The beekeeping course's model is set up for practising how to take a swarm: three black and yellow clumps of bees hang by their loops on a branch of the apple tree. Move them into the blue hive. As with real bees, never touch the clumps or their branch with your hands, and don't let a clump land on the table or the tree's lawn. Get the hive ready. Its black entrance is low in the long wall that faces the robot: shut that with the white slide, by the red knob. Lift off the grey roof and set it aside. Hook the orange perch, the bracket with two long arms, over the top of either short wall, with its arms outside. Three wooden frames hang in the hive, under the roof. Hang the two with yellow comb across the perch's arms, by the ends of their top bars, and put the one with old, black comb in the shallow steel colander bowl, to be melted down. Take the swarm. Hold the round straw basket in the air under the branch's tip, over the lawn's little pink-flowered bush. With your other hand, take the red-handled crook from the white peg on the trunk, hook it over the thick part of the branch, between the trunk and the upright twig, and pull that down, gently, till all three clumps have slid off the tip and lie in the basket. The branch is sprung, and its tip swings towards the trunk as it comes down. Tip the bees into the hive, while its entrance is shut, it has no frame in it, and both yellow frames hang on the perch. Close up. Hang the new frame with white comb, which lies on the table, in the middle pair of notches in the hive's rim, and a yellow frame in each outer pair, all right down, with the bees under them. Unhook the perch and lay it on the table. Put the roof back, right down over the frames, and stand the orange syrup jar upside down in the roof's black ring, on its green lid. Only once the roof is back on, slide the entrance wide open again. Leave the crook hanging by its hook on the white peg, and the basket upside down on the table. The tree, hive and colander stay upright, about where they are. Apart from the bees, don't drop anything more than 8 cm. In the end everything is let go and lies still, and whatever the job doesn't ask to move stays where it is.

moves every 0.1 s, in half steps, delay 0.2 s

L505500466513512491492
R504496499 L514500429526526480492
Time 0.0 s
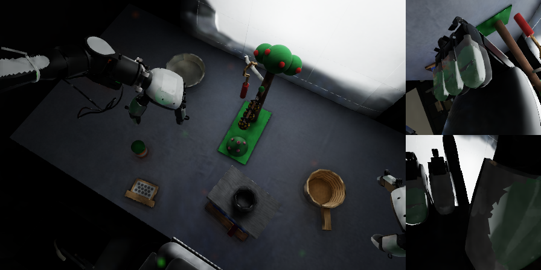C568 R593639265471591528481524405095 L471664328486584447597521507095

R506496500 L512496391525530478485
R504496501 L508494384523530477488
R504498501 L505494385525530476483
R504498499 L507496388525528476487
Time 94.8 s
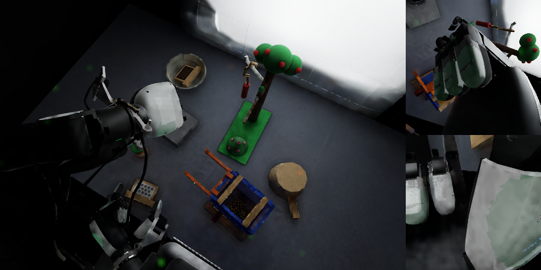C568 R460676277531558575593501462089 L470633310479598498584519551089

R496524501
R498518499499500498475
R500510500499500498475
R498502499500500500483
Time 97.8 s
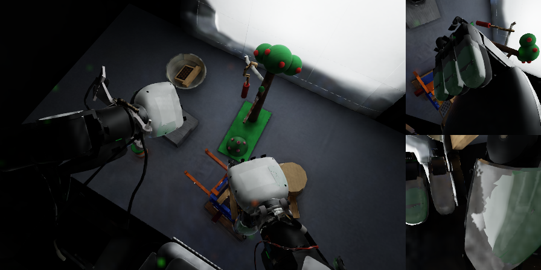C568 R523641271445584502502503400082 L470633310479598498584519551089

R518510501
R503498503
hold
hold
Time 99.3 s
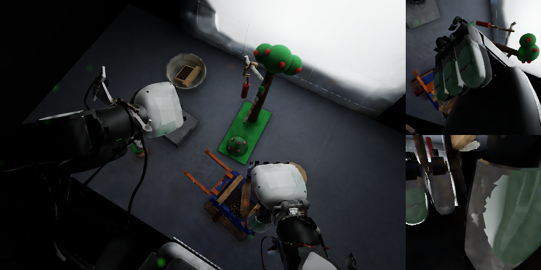C568 R528650272443581512477498403082 L470633310479598498584519551089

R492510492501562498490
R490516493499548498490
R491520495499536498490
R490528497500518500490
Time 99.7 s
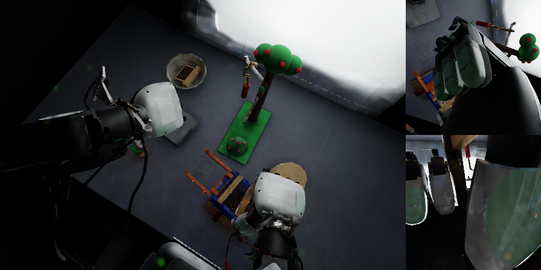C568 R527652270454581535438498422082 L470633310479598498584519551089

R494534498
R498532499
R501526498
R500514500
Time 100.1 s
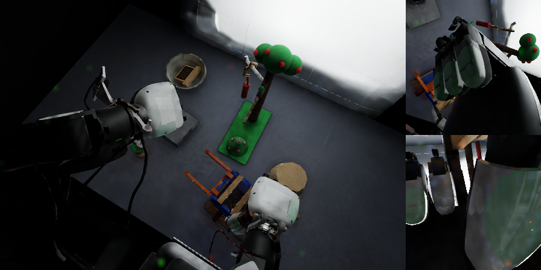C568 R527657270456582538434499425082 L470633310479598498584519551089

R501508498
hold
R501504498
R502504499
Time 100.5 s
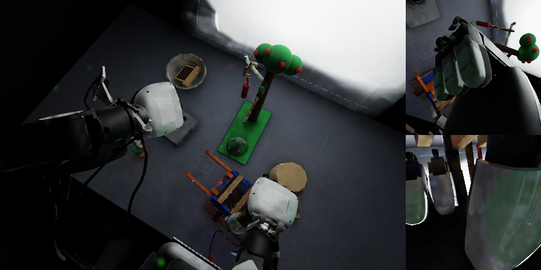C568 R526658270456581538434499425082 L470633310479598498584519551089

hold
hold
hold
R502502499498500499516
R502502499498500499516
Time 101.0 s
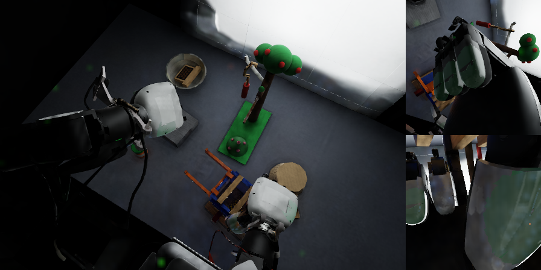C568 R526658270456581538434499425082 L470633310479598498584519551089

R500502500498500499511
R500498500500500500507
R500498500500500500506
R500500500500500500505
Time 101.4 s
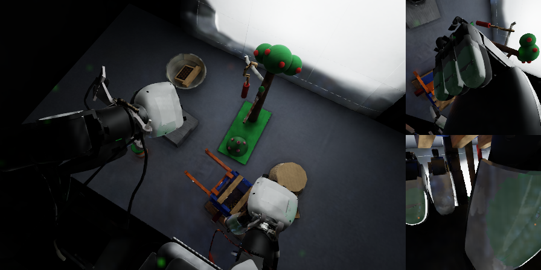C568 R527659270456581538434499425087 L470633310479598498584519551089

R500500500500500500505
R500472500500500500505 L530514483498492491500
R498442499 L560530465496484484500
R535436501508492486500 L581540454499490487500
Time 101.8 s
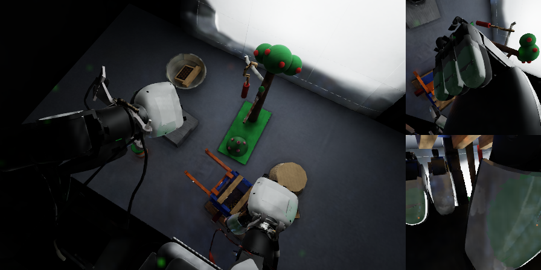C568 R527658270456582536434497425089 L471633309483598494581517556089

R575446500514484471500 L594544447500492485500
R608462491512484464500 L599546443498494485500
R622468488511484461500 L600548439498494485500
R626468488509484459500 L603550436496490484500
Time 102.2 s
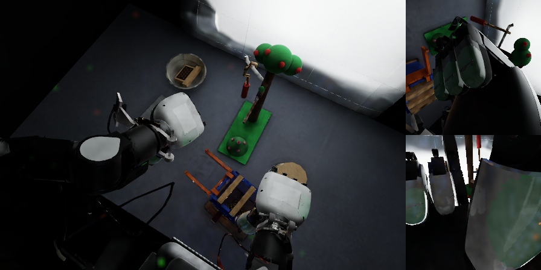C568 R537648271465586538443513419089 L486641302499600490573508567089

R629468486510484457500 L603552436496490484500
R629468484510482457500 L580556444497496489500
R632470483510484457500 L557562454498502493500
R632472483508486457500 L529542471
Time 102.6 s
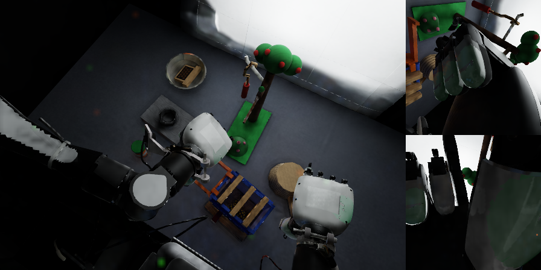C568 R557641270483589543463534414089 L502649293512599490566500575089

R629472484508488457500 L510520486
R586482489504496472500 L504504495
R544492492499502487500
R511494499
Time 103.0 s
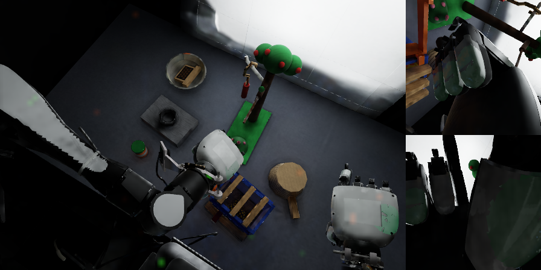C568 R578637268501588547482547414089 L506654289513598488567500574089

R496498501
R496500499
R496500501
R496500501
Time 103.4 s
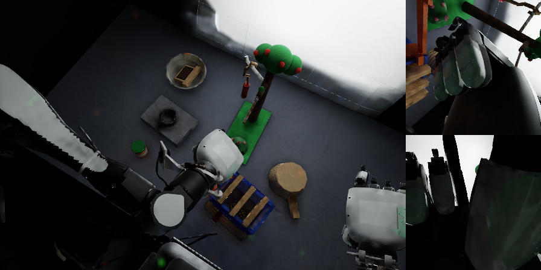C568 R580636268503588547482547414089 L506654289513599488567500574089

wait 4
L499520502
L498538501
L496546499
L497542495
L501526496499500502475
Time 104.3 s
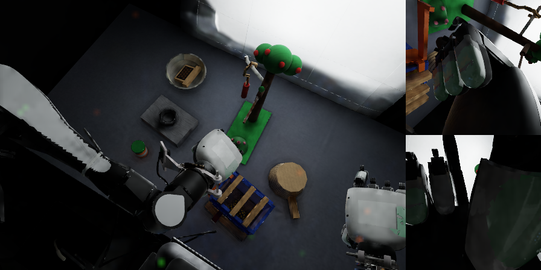C568 R580636268503588547482547414089 L505660291513599489566500575089

L501510496498500501475
L503502497498500499483
L502500499500500500486
L501502498500500500486
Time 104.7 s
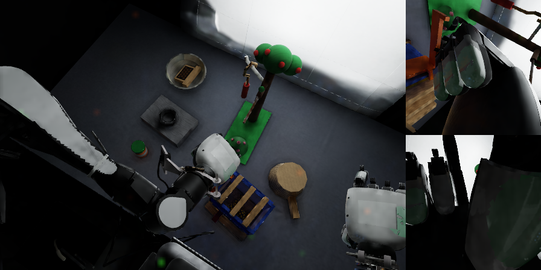C568 R580636268503588547482547414089 L505662290512599489566500575083

L502502499500500500486
L502488499
L502474499
L502466501
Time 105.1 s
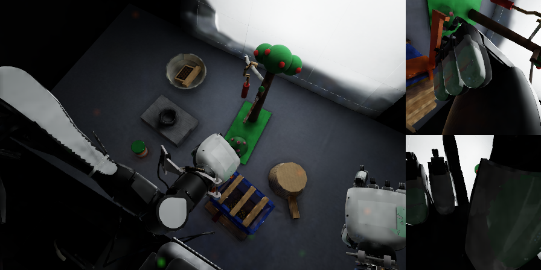C568 R580636268503588547482547414089 L505662290511599489566501575083

L502462501
L500462500
L500462500
L468476512499492496490
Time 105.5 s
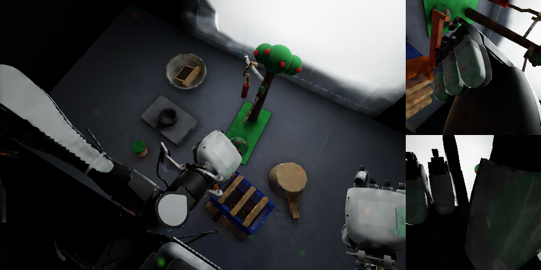C568 R580636268503588547482547414089 L505657290511599489566501575083

L435488525498484493490
L398496544499476496490
L378496557501470496490
L370494565503466497490
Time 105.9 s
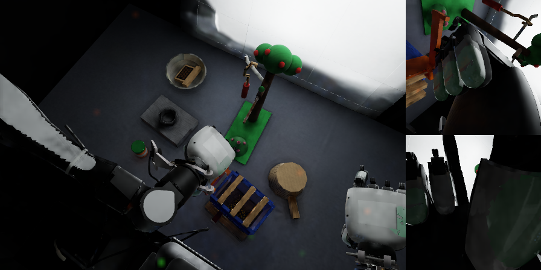C568 R580636268503588547482547414089 L498654292518597486561501579083

L367492567502466499490
L367490567504468499490
L366488564504468499490
L366488564504468501490
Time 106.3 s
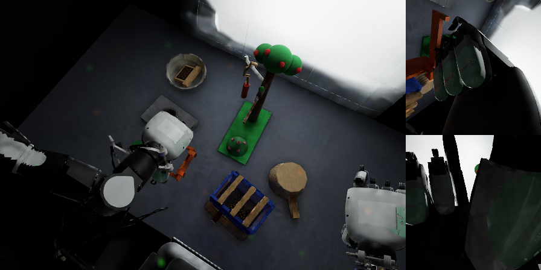C568 R580636268503588547482547414089 L477655301527595487543500590083

L366486564504470501490
L368494563505472504490
L366500564507472506490
L377524559505476505490
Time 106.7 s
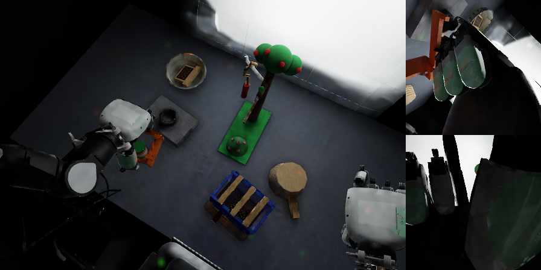C568 R580636268503588547482547414089 L456655309535593490523501597083

L388546550503480505490
L411578535501484504490
L430602520497488503490
L455608504494492500490
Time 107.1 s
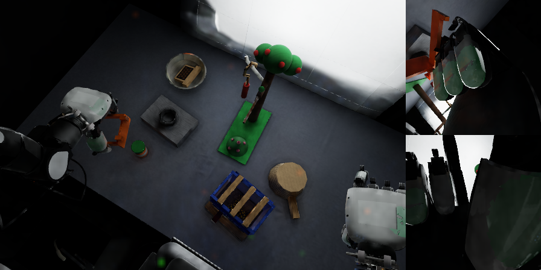C568 R580636268503588547482547414089 L435661320536593500507497600083

L467604493494494500490
L485576487494496498490
L496554484
L501528490
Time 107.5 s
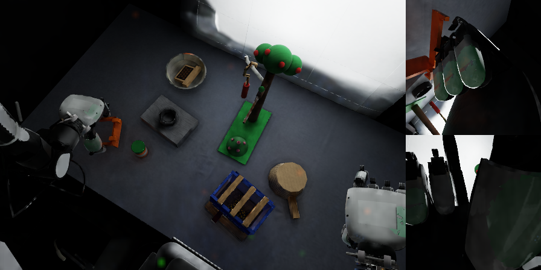C568 R580636268503588547482547414089 L429677323537593500503499600083

L502512494
hold
hold
hold
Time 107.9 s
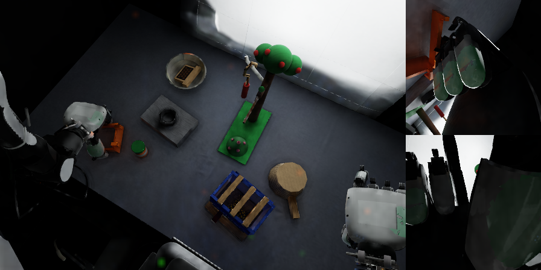C568 R580636268503588547482547414089 L429681321537593499502500600083

L500500500502500501515
L500500500502500501515
L500500500500500500512
L500500500500500500507
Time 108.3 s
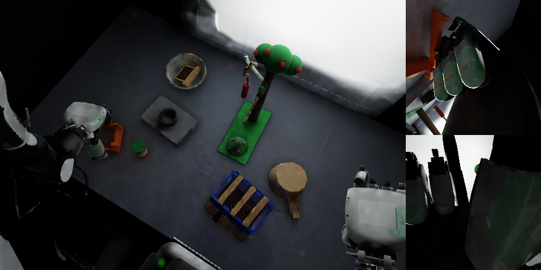C568 R580636268503588547482547414089 L429681321537593500502500600086

L500498500500500500506
L500498500500500500505
L500500500500500500505
L500476500
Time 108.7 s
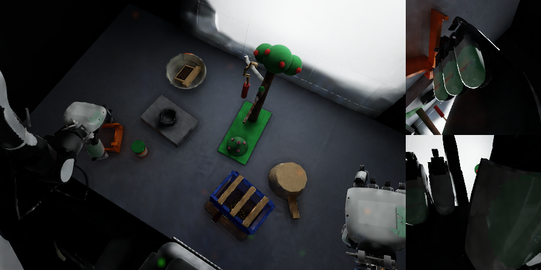C568 R580636268503588547482547414089 L429681321537593500502500600089

L500450500
L514426508500506500496
L528414520502514499500
L559424533504526495494
L582436540504534493495
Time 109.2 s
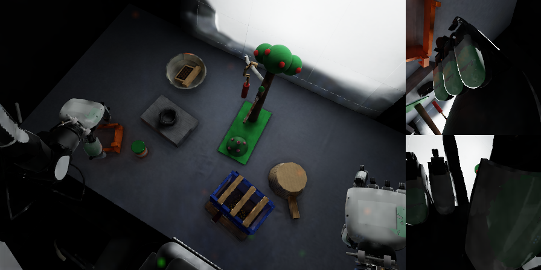C568 R580636268503588547482547414089 L432671320538592496505502600089

L598458542501536490493
L601474541499536489494
L601486539499538489492
L602494535499538489494
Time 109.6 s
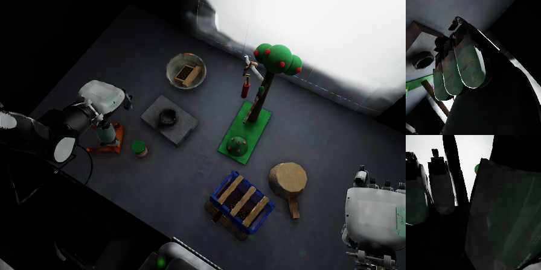C568 R580636268503588547482547414089 L450663327542590486529501596083

L603500533497538489495
L606504530494540490500
L579522520496530493500
L553538513499518496500
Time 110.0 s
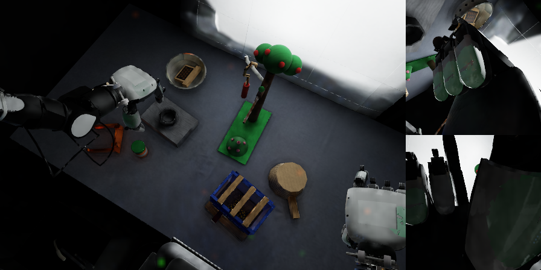C568 R580636268503588547482547414089 L469662333542586473554500584078

L525536501498510499500
L512522493
L504510495
L498504499
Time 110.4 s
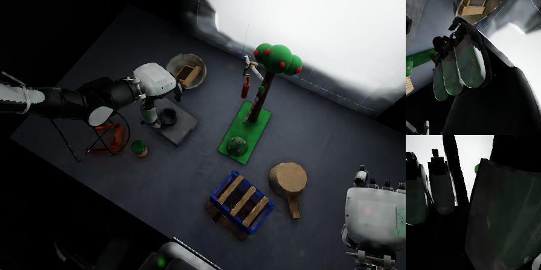C568 R580636268503588547482547414089 L476666335543585469561499580078

hold
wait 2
L496516499
L496532499
L499540496
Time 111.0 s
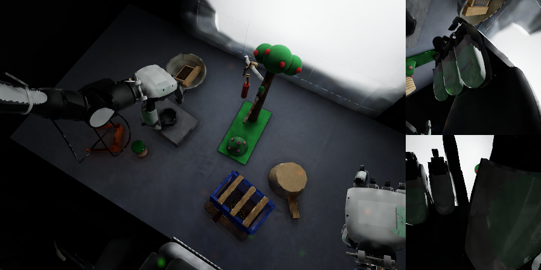C568 R580636268503588547482547414089 L476667335542585469561499580078

L504538493
L506524493498500501460
L504512495498500501460
L503504497498500499469
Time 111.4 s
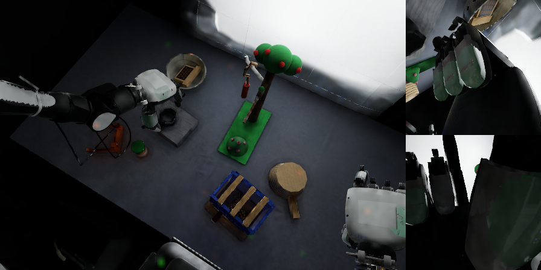C568 R580636268503588547482547414089 L475673335541586469561500579066

L502502499500500500485
L502500501501500498487
L502500499501500498487
L501500498500500500487
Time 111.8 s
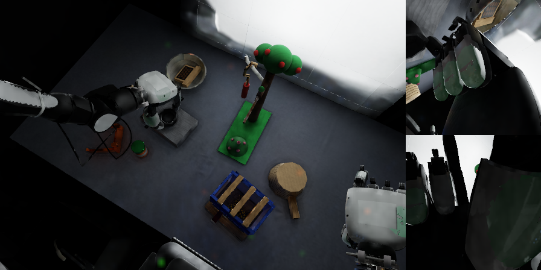C568 R580636268503588547482547414089 L475673335541586469561500579049

L501470496
L502438494
L513418462
L522410438
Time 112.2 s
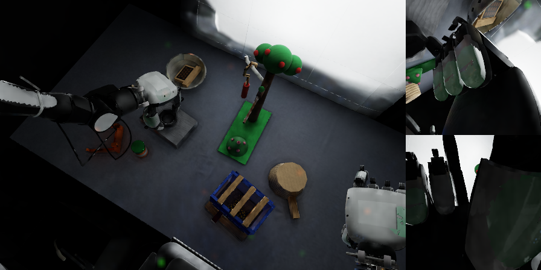C568 R580636268503588547482547414089 L476671332540585466561502579049

L531410411499498496490
L533412403498500493490
L535414404496500493490
L533416405498498493490
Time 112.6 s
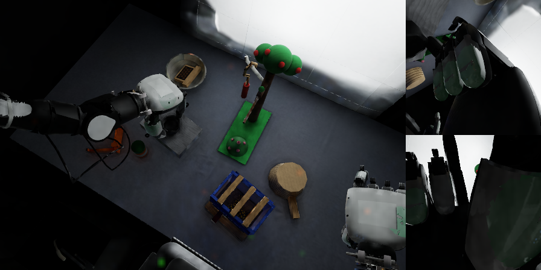C568 R580636268503588547482547414089 L481656318537587468564501577049

L546422403496496493490
L555430401496498493490
L576446401493498490490
L590460403494502492490
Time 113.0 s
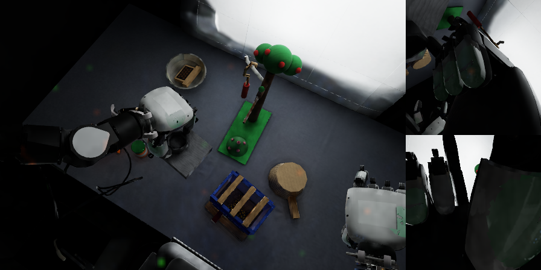C568 R580636268503588547482547414089 L488642301537588469564500577049

L606480405495506496490
L618490406497508497490
L625498404499512498490
L629500403499514498490
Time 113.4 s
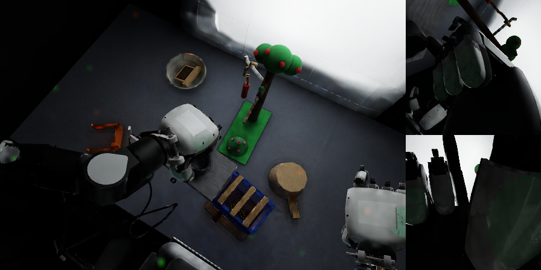C568 R580636268503588547482547414089 L506638286539586468561501579049

L612514413498514499490
L594526425498512499490
L556520447500512500490
L523510469500508500490
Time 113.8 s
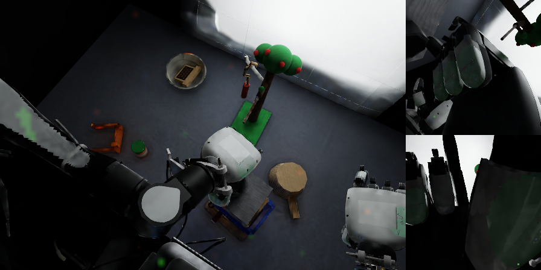C568 R580636268503588547482547414089 L522640276539586466564501577049

L507502490
hold
hold
hold
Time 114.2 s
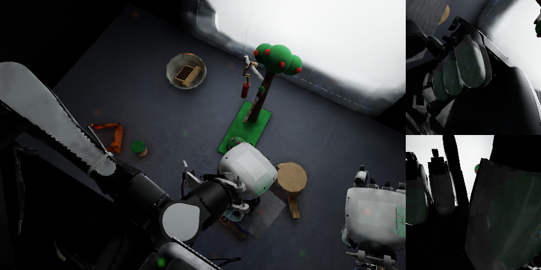C568 R580636268503588547482547414089 L524641272538586465567501574049

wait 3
L498504499
L499510498502498499490
L499516498
L499520496
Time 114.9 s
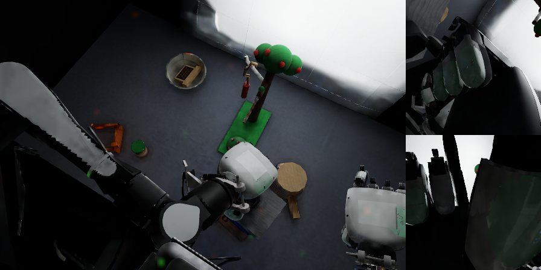C568 R580636268503588547482547414089 L525642272539585466566500575049

L499522498
L498522499
L498522499
L501522498
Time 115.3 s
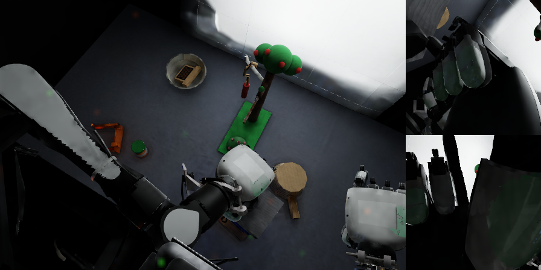C568 R580636268503588547482547414089 L524646272539586467565499576049

L501522498
L501522498
L500516500
L500506500
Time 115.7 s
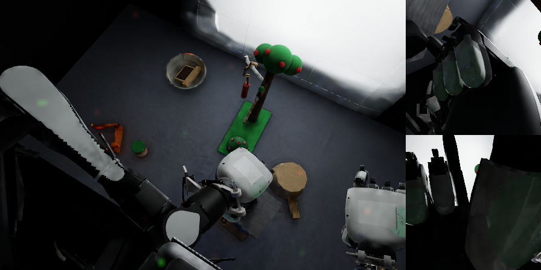C568 R580636268503588547482547414089 L524650272539586467566499575049

hold
hold
L498502499500500500529
L498502499500500500529
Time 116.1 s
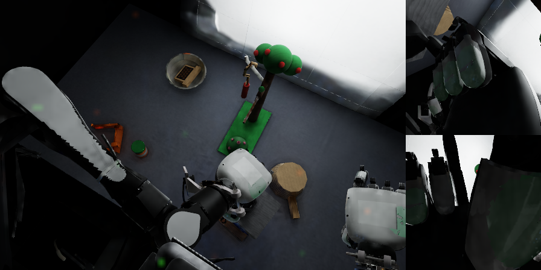C568 R580636268503588547482547414089 L524650272539586467566499575049

L498502499499500502520
L498502499499500502513
L500500500500500500509
L500500500500500500507
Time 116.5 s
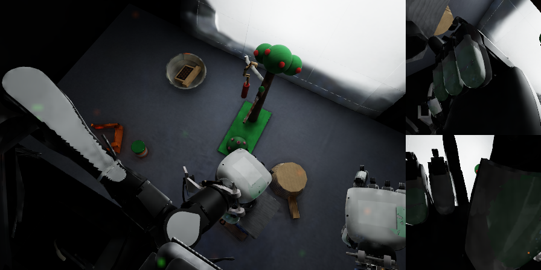C568 R580636268503588547482547414089 L524650272539586467566499576065

L500500500500500500506
L500500500500500500505
L500500500500500500505
L494472500498502499500
L489446501498504499500
L447448512495518496500
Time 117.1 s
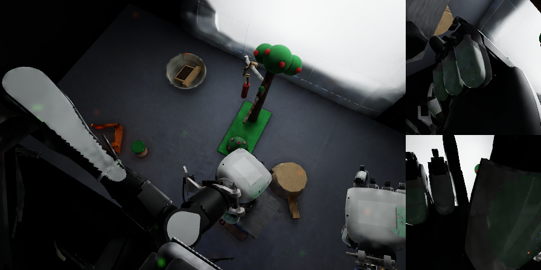C568 R580636268503588547482547414089 L524650272538586466566501575067

L404462525491530493500
L367474544488532497496
L347474555488534497500
L333476563487540496493
